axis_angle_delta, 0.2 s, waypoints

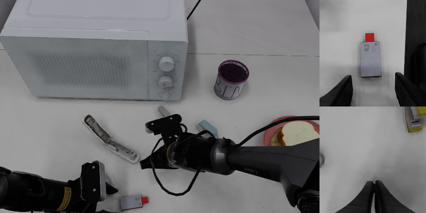R 306 -28 33, 37 13 -92, 33 -95 0, 3. L 181 102 40, 11 -64 -76, -99 -17 0, 49. Camera 5 6 708, 56 -1 -83, 1 -100 2

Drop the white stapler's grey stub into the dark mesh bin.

right position: 4.0 -2.8 4.8; rotation: 0.41 -0.54 0.73 2.6; gripper: 0.0
left position: 0.0 0.0 0.0; rotation: -0.33 -0.94 -0.06 0.1; gripper: 5.0
